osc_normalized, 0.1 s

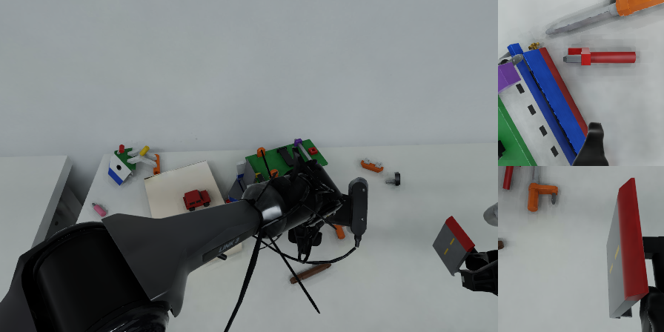R 231 -276 173, 60 5 -80, 8 -100 0, 11. L 369 -63 94, 47 -14 -87, -85 18 -49, 61. Camera 37 36 585, 68 1 -73, -1 -100 -3

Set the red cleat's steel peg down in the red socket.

[0.000, 0.000, 0.000, 0.000, 0.000, 0.000, 1.00, 0.006, -0.010, -0.011, 0.064, -0.028, -0.086, -0.21]
